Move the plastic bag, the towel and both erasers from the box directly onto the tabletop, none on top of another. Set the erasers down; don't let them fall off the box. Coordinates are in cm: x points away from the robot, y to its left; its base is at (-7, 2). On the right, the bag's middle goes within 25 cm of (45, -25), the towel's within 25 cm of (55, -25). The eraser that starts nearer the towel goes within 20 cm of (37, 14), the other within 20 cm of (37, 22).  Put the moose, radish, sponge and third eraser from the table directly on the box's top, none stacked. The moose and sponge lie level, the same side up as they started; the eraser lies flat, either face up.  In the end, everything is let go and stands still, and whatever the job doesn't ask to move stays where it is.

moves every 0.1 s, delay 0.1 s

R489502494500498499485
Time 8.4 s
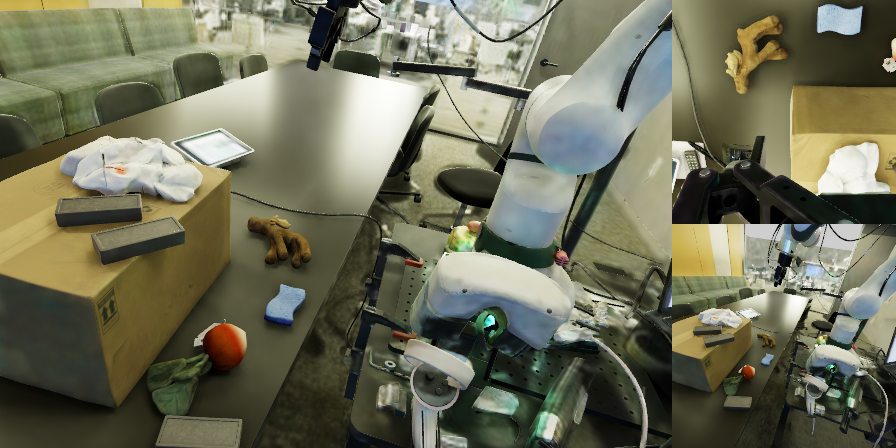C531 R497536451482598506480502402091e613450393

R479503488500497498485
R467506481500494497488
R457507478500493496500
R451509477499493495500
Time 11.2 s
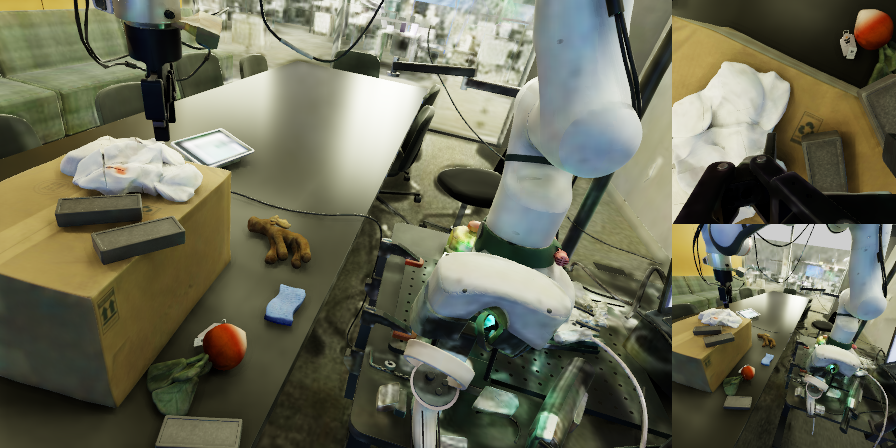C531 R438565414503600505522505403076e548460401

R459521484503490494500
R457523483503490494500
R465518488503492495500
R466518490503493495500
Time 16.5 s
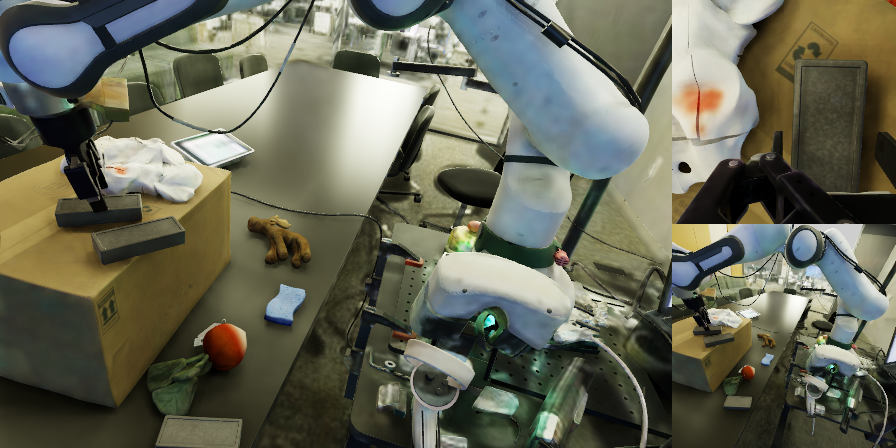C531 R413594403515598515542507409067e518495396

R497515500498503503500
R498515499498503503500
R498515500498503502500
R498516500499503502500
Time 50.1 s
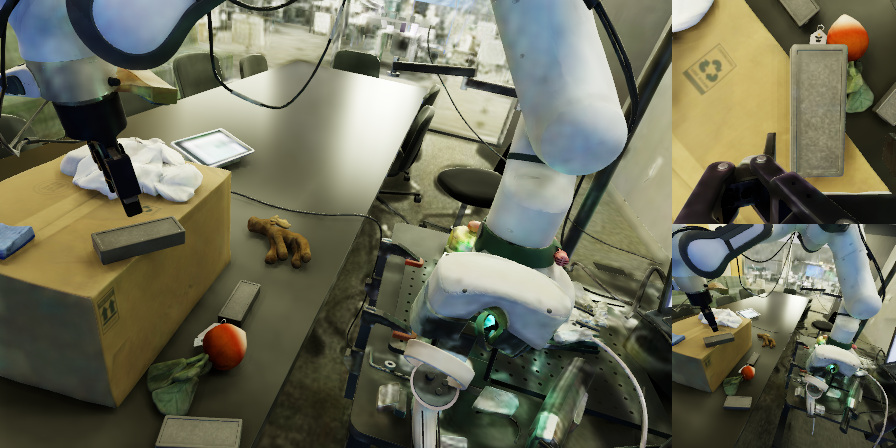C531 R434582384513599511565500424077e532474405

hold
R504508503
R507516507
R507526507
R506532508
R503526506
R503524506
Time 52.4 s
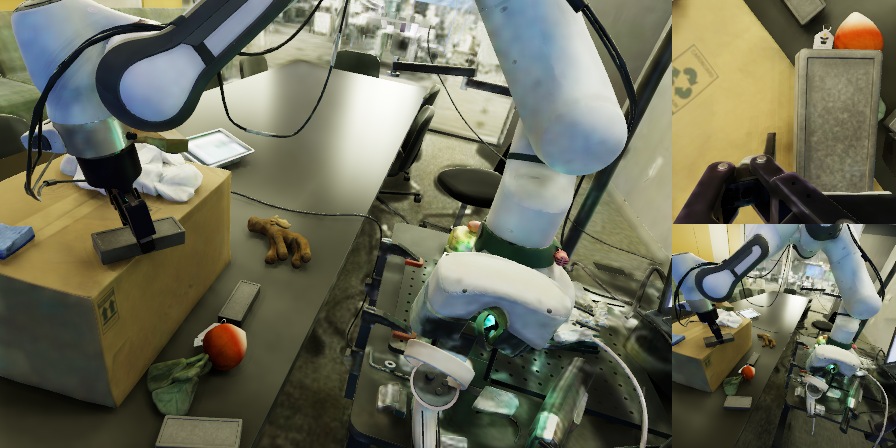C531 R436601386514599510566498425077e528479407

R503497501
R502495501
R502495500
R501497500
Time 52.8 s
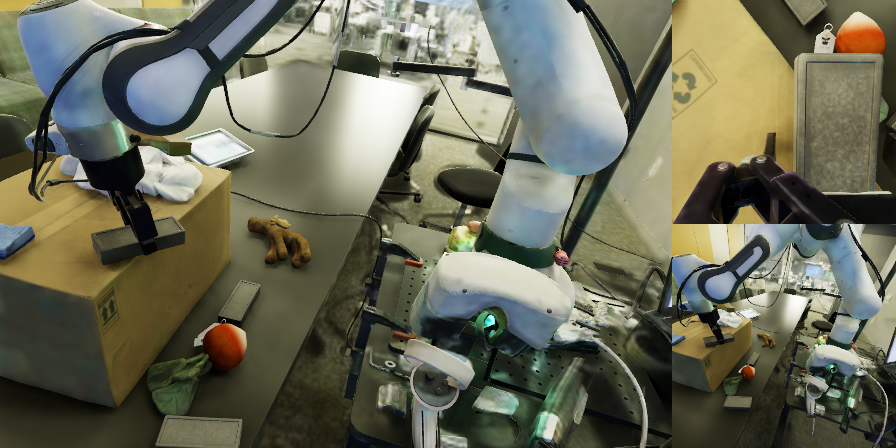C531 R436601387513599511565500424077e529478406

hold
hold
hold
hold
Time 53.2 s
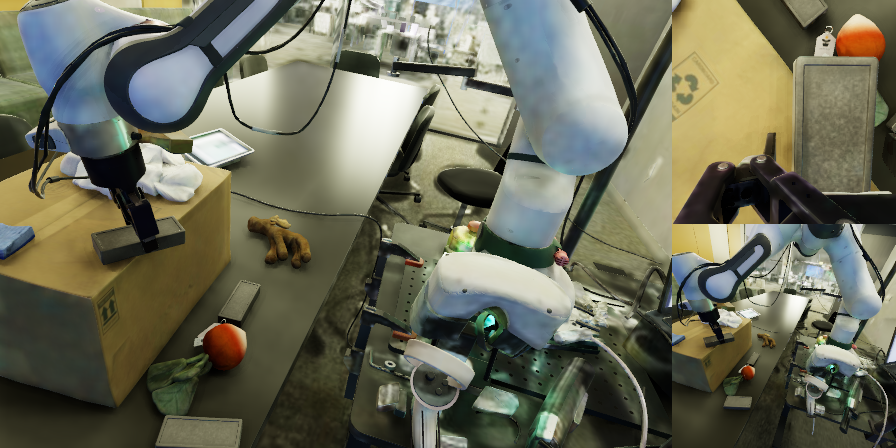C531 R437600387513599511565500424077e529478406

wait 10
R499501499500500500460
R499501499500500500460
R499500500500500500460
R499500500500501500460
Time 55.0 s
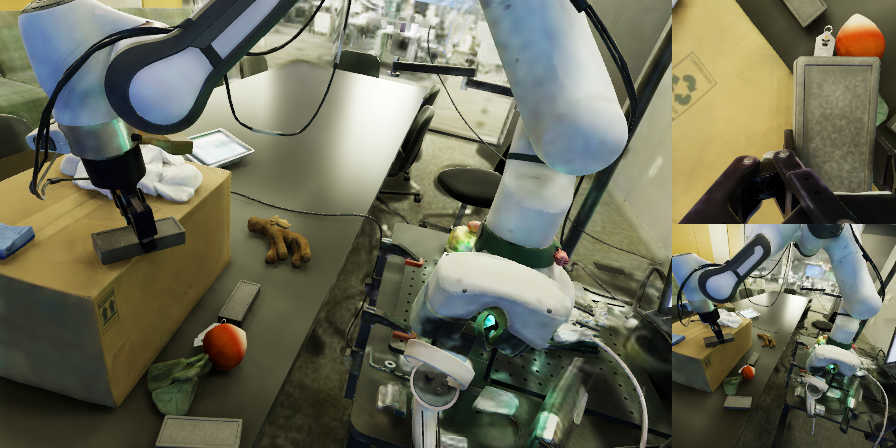C531 R437600387513599511565500424053e529478406

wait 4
R500486500
R501473501
R513456507
R528442512
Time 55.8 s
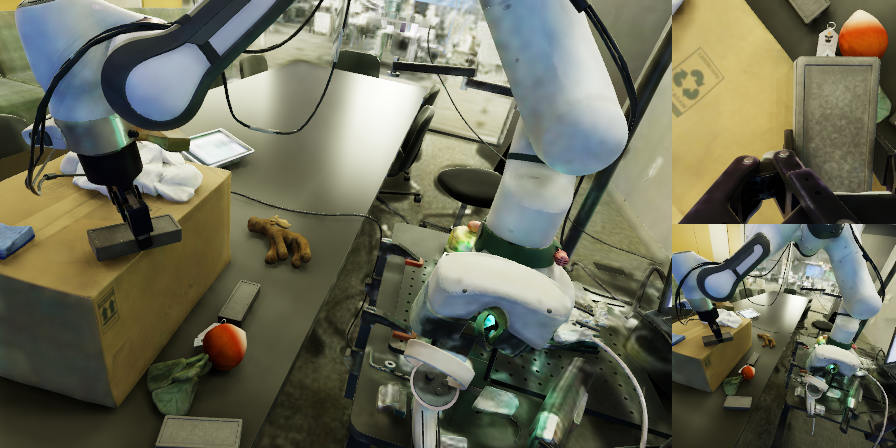C531 R435597387511599511565501424053e531476406

R542452519
R554468525500498497490
R562486528500498497490
R553496521500498497490
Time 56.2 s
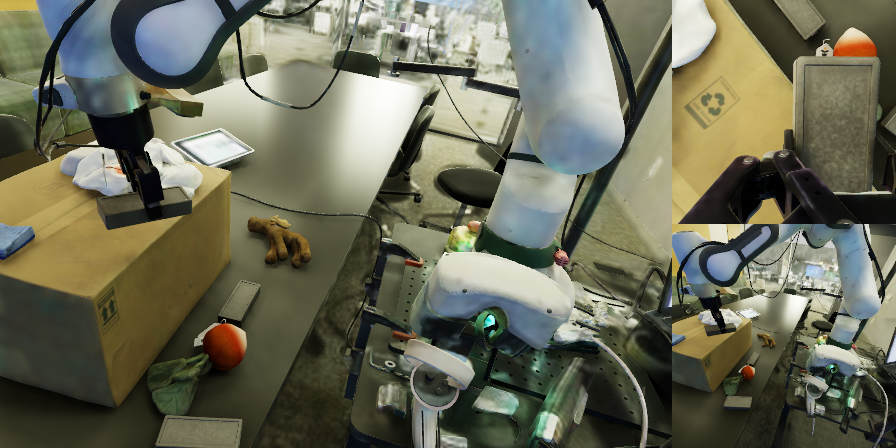C531 R441586391512599512564501423053e537469406

R550506519
R549512518
R551516520498497500490
R543512517498497500490
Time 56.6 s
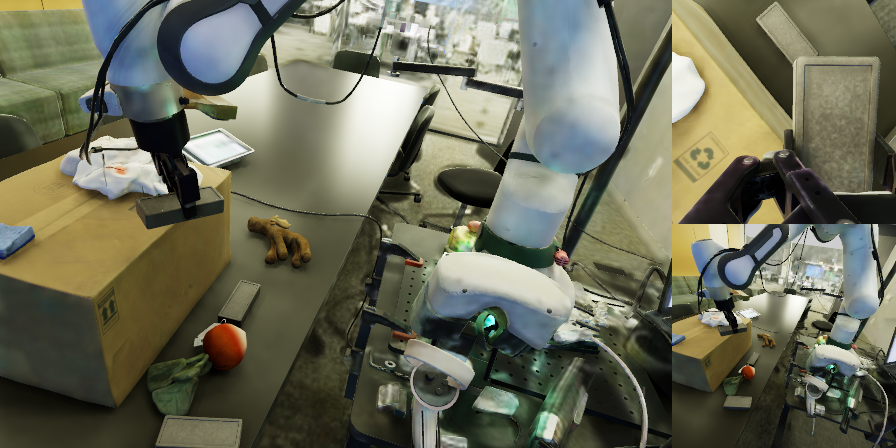C531 R452589397514598512564501423053e544464407

R542514518
R542517519
R545521520
R538516518
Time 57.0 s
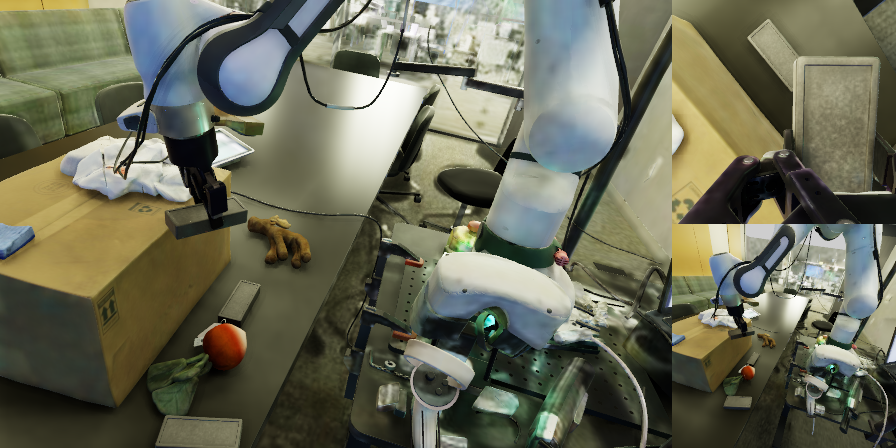C531 R463597402514598511564499423053e547462408

R537519518
R536521519501497501490
R538526521501497501490
R533521518
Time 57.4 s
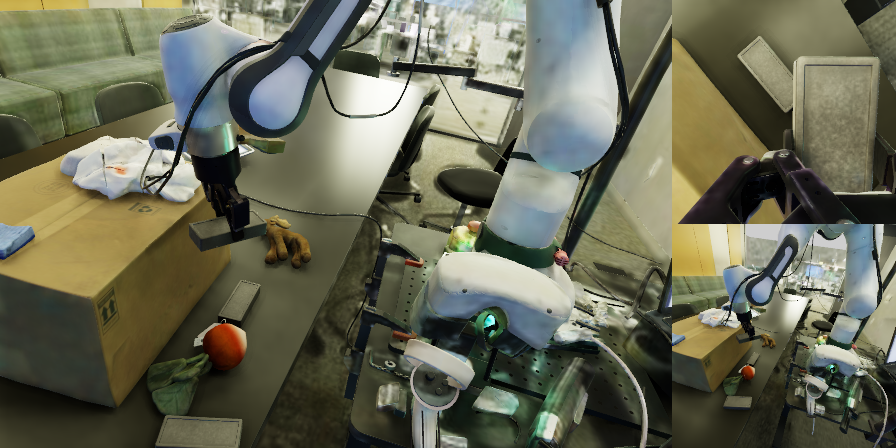C531 R469604405514598510564499423053e548461409

R532524517
R530528515501497501490
R531534515501497501490
R527529511
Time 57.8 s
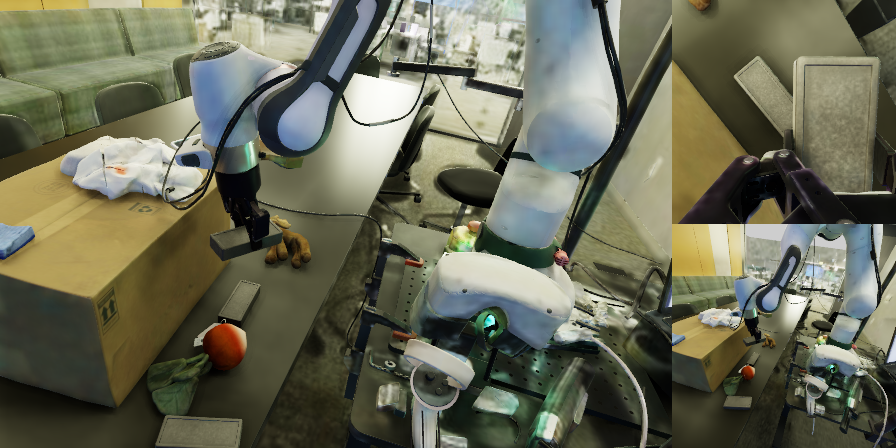C531 R477612410514598511565500424053e547462411

R526533510500496500490
R524535509500493501490
R525539510500490501490
R522532506499492500490
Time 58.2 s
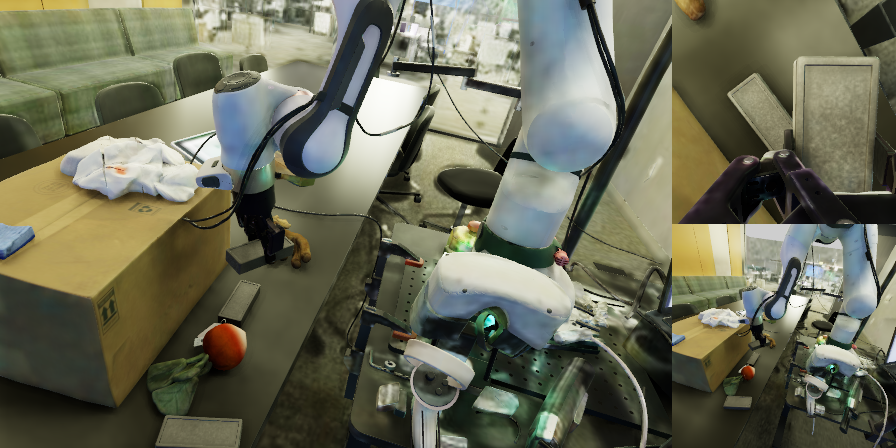C531 R483622415513598513569500428053e544465414

R521534504499491500490
R518536504500489500490
R519541504500488501490
R516533501499491500490
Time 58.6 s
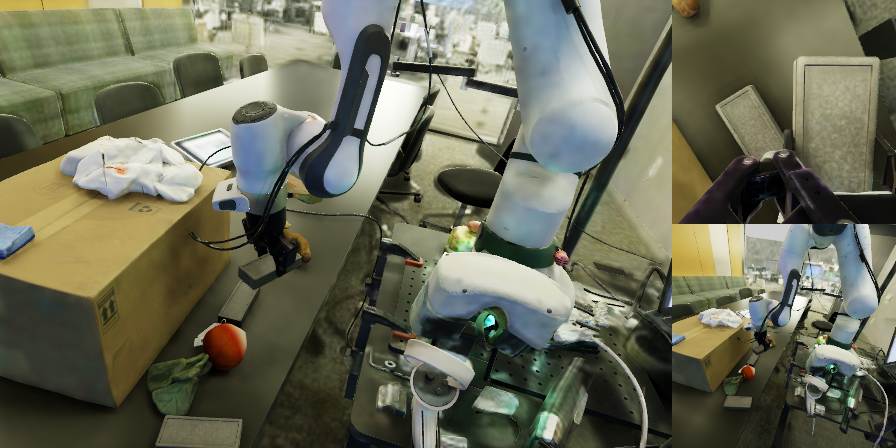C531 R488632418512598514576500435053e538471416

R513536501499491500490
R509538502499490501490
R507535502500490501490
R507539500499490501490
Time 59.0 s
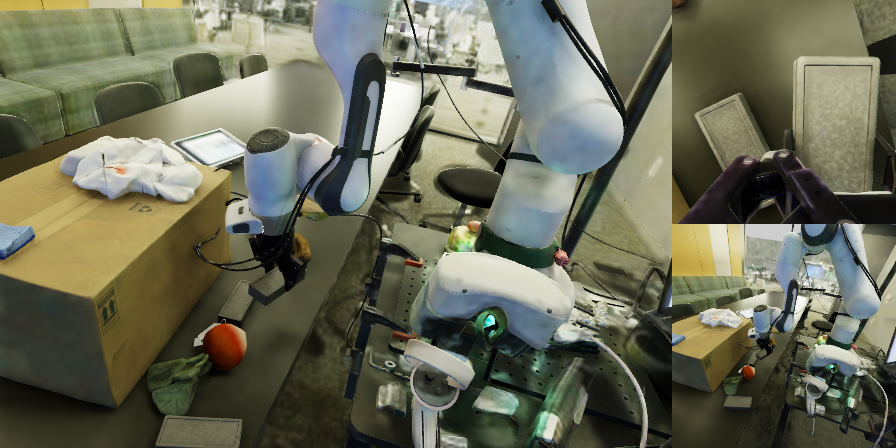C531 R492644419510598515583500444053e531479416

R506539499499490500490
R503530498499492501490
R502528497499494501490
R501525497499494501490
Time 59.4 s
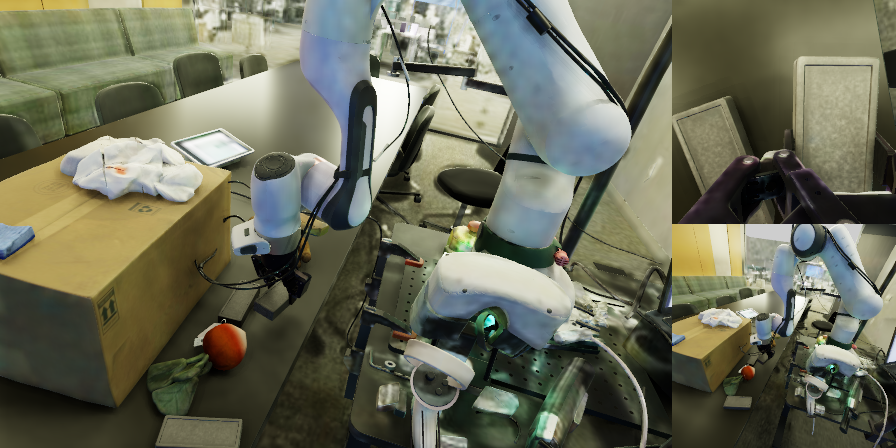C531 R494653420509598516587500451053e525486414

R501521496499495501490
R501519496499496501490
R501516496
R501514496
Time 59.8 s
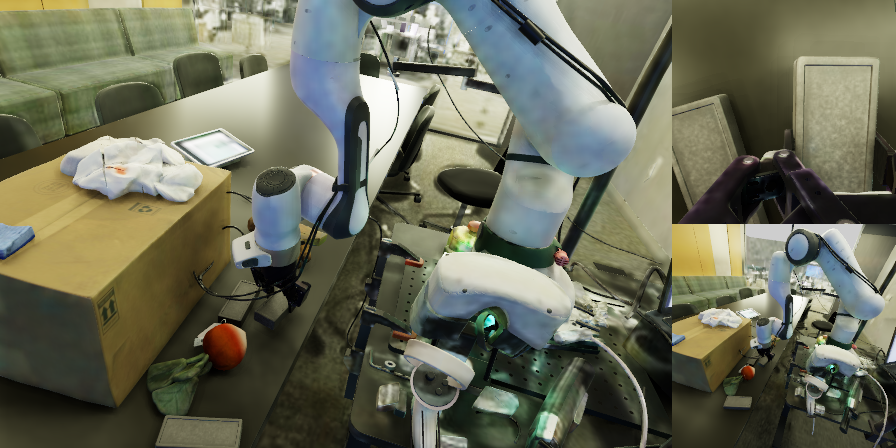C531 R494660420508598517589500455053e521492412

R502512496
R502510495
R503510495498499501490
R503510495
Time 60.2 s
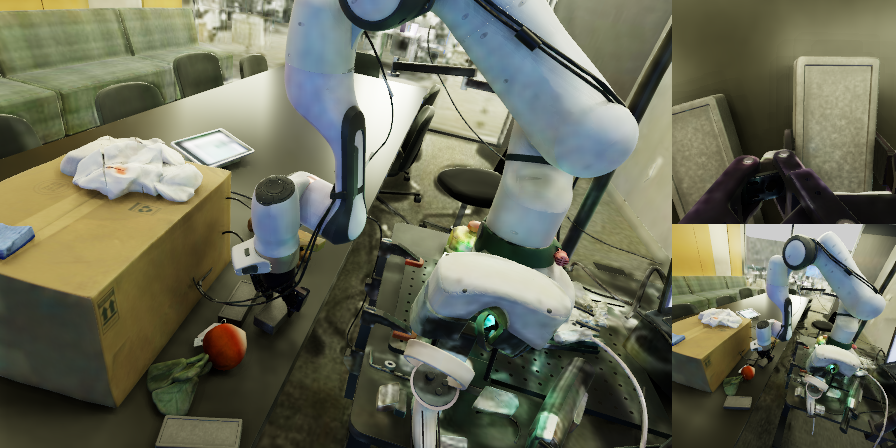C531 R493664421508598517590500456053e519496411

R503509495
R503506495
R503503495
R503501495
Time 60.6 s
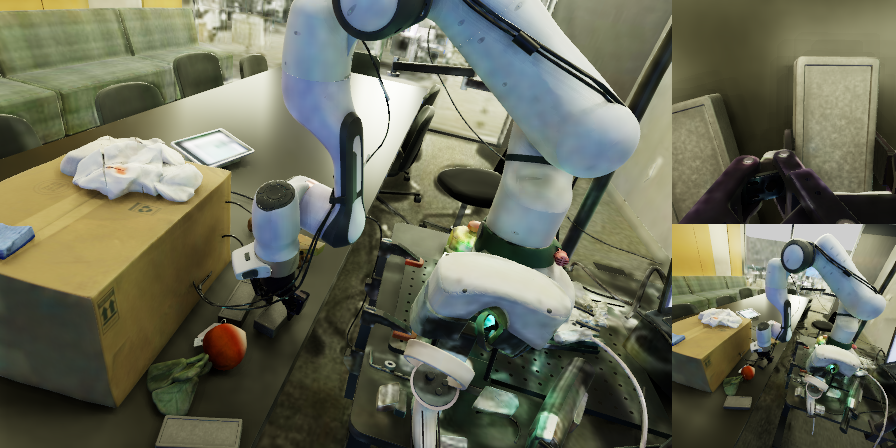C531 R493666421508598517590501457053e518498410

R503501495
R503501495
R503501495
R503501496
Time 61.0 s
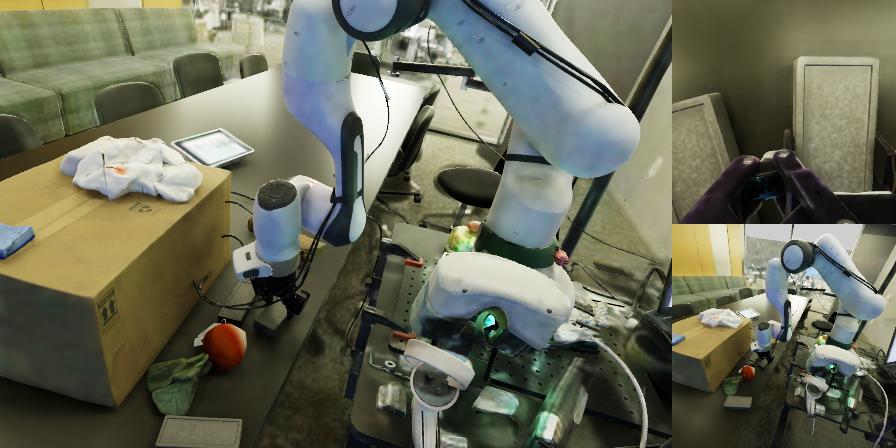C531 R493666420507598517590501457053e518498410

R503501497
R503501497
R503501497
R503501497499500499520
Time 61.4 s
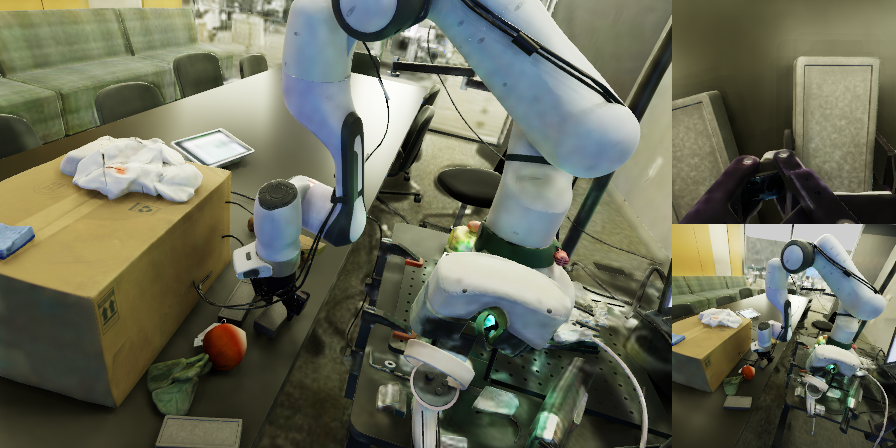C531 R493666420507598516590501457053e518498410

R503500498500500499520
R503500498500500499520
R502498499500500499513
R498485499500501500505
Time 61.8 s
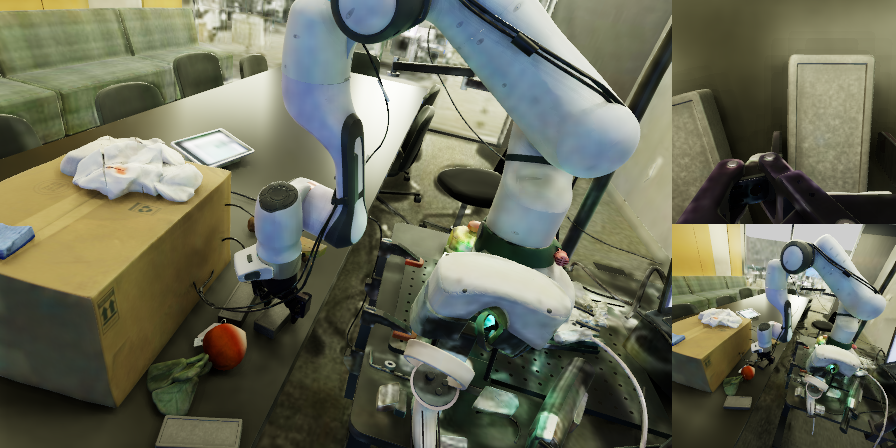C531 R495667419507599515590500457071e517499410

R496472499500502500500
R495452503498509502500
R497434510496515503500
R498423523495519503500
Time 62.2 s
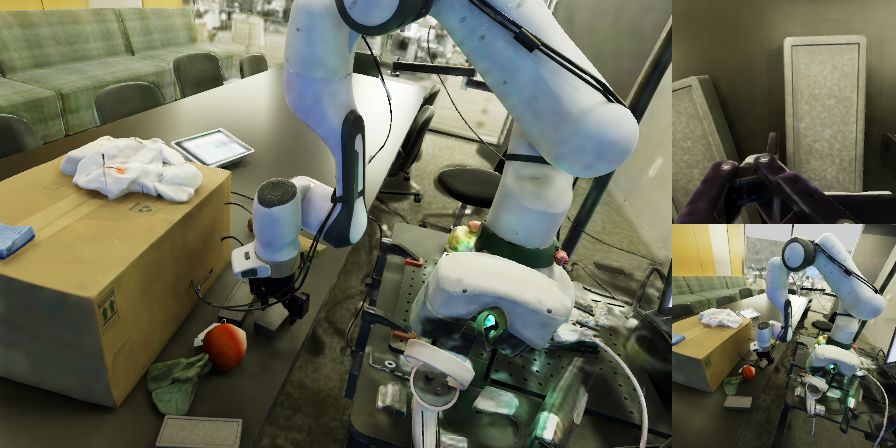C531 R493663416506599512588500452073e520495412

R501419533494520503500
R503424544495521503500
R504431550495521504500
R505445551496519503500
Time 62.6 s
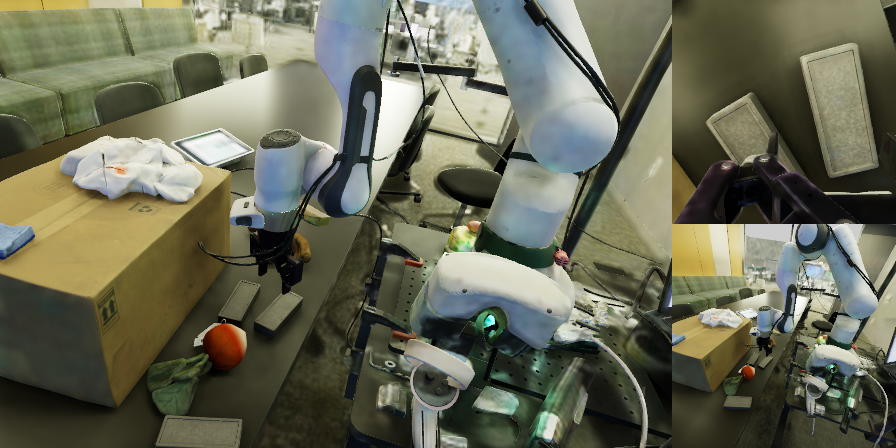C531 R488644424502600503573501432073e532481424

R505456549496517503500
R505467541497514502500
R503474541497513502500
R501479542497513502500
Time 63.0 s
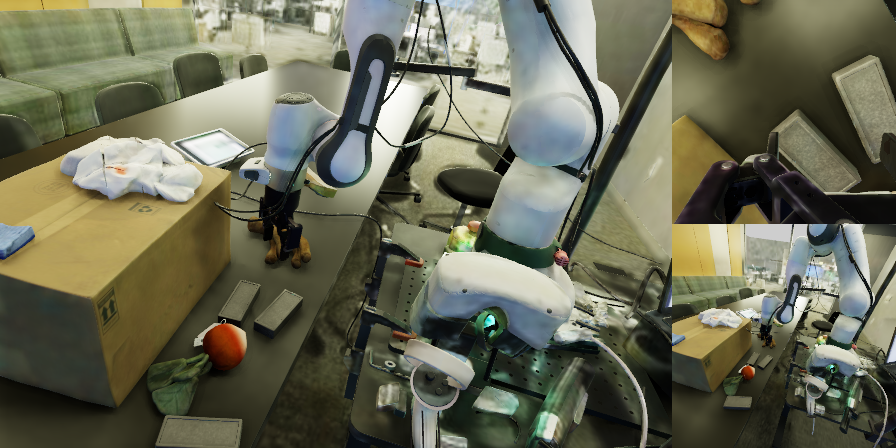C531 R486633438495600498558501418073e545473434

R500481541497512502500
R497485546498513502500
R495488549498513503500
R494491546498512503500
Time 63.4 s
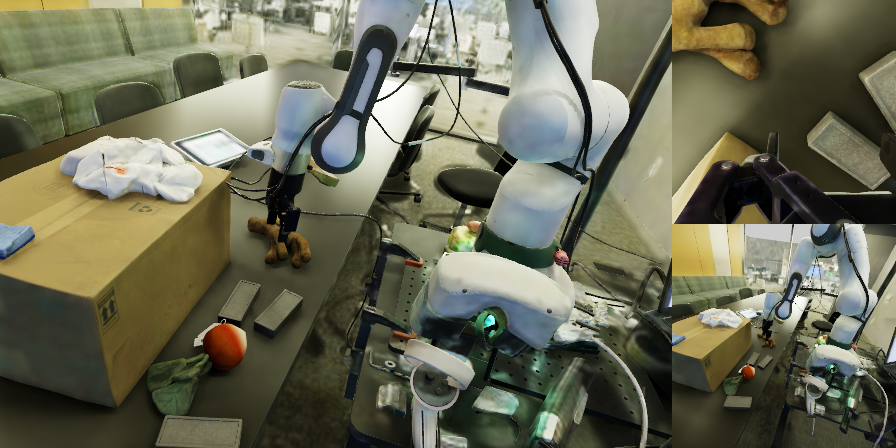C531 R485630449490599496544501410073e551473439

R492496546497513503500
R491501547497514504500
R491503544497513504500
R490506545497513505500
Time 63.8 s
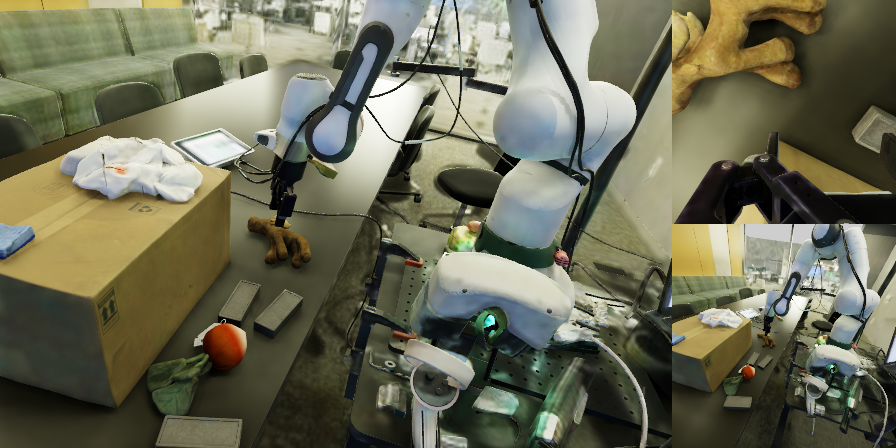C531 R482628463485599497528501404073e554475444

R488508546498514506500
R488508544498513507500
R487511545498514507500
R488513547499515507500
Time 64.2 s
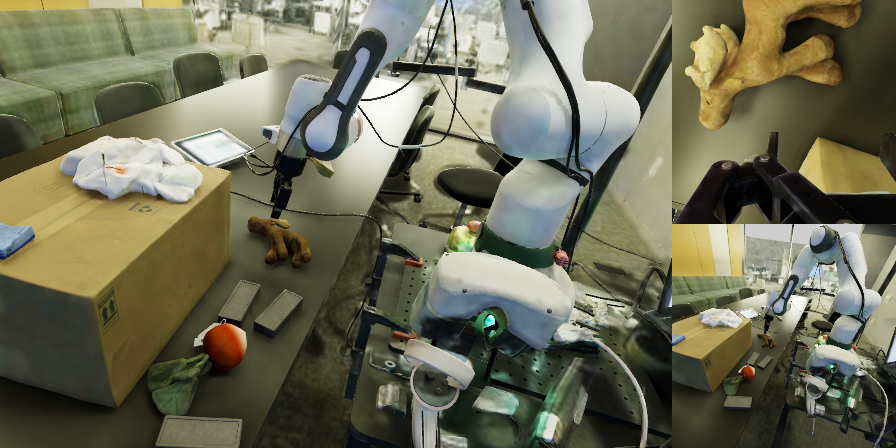C531 R479631475479598498514501401073e555480450

R490511539499513505500
R491512538499513505500
R491512537500513505500
R493509531500510504500
